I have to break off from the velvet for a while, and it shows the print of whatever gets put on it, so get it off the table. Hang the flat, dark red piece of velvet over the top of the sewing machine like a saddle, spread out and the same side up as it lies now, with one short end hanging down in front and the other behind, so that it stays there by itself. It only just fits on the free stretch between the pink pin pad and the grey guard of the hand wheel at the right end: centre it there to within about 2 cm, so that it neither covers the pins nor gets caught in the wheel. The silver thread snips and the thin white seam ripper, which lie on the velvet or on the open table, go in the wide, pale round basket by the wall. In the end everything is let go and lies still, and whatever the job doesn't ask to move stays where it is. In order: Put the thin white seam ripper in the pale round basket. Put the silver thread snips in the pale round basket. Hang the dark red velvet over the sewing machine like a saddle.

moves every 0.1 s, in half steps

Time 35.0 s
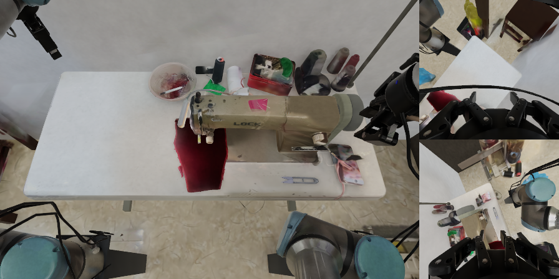C564 R580618314499599515462513408046 L397635381500600499438501578087

R497500497 L493490498
R497500497 L493490498502498500500
L493490498
R498500499 L493490498
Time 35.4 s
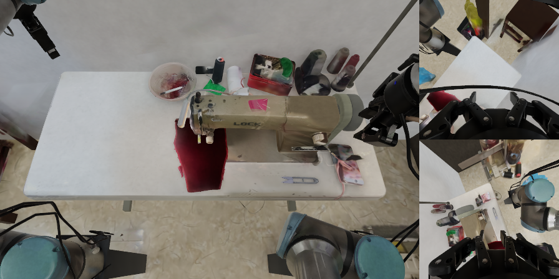C564 R580618313500599514464513408046 L396635381500600499437501578087

R498500499500498500500 L493492498
L493492498500498502500
R498500499 L493492498
R498500499500498498500 L493490496
